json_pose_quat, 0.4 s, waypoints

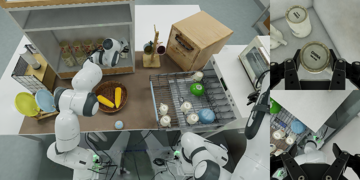R 137 -585 431, -1 0 -100, -73 -68 1, 88. L 799 74 185, 59 -22 -78, -35 -94 0, 55. Camera -89 18 1090, 49 -2 -87, -5 -100 0
{"right": {"position": [0.137, -0.585, 0.431], "rotation": [0.003, 0.917, -0.398, -0.002], "gripper": 0.088}, "left": {"position": [0.799, 0.074, 0.185], "rotation": [0.061, 0.927, -0.169, 0.330], "gripper": 0.055}}

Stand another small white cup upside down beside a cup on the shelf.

{"right": {"position": [0.136, -0.585, 0.431]}, "left": {"position": [0.826, 0.070, 0.165], "rotation": [0.064, 0.924, -0.169, 0.336], "gripper": 0.014}}
